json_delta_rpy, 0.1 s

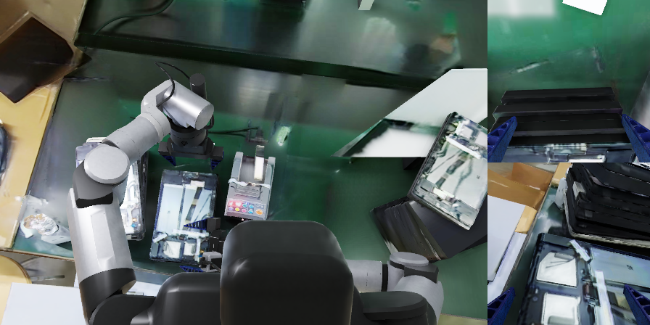R 190 176 92, 17 94 -29, 95 -8 31, 103. L 417 165 81, -15 1 -99, -9 -100 1, 103. Camera 45 24 1242, 31 0 -95, 1 -100 0

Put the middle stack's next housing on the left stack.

{"right": {"position": {"x": 2.6, "y": 0.0, "z": 1.0}}, "left": {"position": {"x": -2.7, "y": 0.1, "z": 0.7}}}
